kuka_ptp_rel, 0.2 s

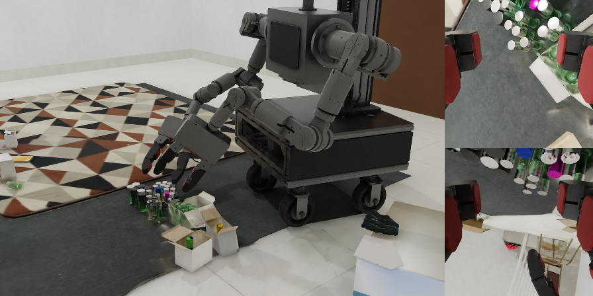R joints 103 -64 50 84 58 -24 -50, 540 -194 141, 59 61 -53, -79 56 -23, 106. L joints -111 -96 150 -94 -7 72 53, 526 -29 189, 39 -48 -79, -75 34 -57, 106. Camera 941 1679 947, -32 -88 -34, -94 34 0

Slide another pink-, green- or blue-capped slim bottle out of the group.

L: PTP_REL {A1 0.22, A2 -1.76, A3 -0.65, A4 1.55, A5 0.92, A6 -0.60, A7 3.11}
L: GRIP(105.9)
